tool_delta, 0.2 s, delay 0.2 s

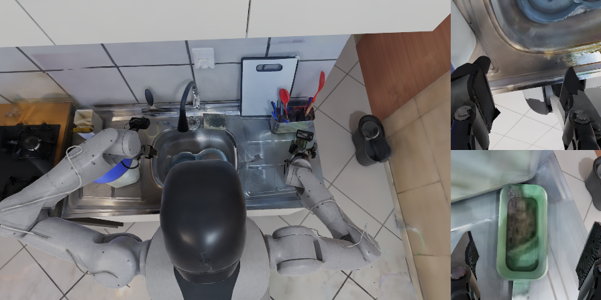R 360 1158 413, 29 56 77, 96 -11 -27, 95. L -296 986 310, 9 98 16, 99 -7 -9, 57. Camera 1237, 0 95 31, 100 0 0

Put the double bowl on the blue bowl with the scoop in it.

R500500500500500500501 L479533536497499496501
